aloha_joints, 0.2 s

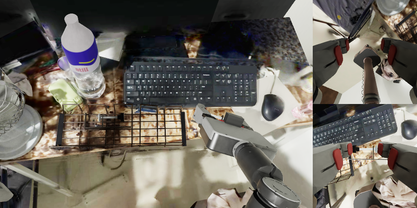R joints -60 118 -155 67 -21 -95 -94, 587 -137 82, 62 -10 -78, -33 -93 -14, 78. L joints -157 -118 74 -91 55 147 -16, 342 432 192, 0 2 -100, 69 -72 -2, 106. Camera 304 110 795, 41 -9 -91, -8 -99 7
[-2.738, -2.054, 1.289, -1.597, 0.951, 2.563, -0.280, 1.00, -1.045, 2.065, -2.710, 1.169, -0.372, -1.654, -1.649, 0.74]

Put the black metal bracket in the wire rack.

[-2.738, -2.054, 1.289, -1.597, 0.951, 2.563, -0.280, 1.00, -1.046, 2.072, -2.719, 1.156, -0.367, -1.635, -1.659, 0.73]
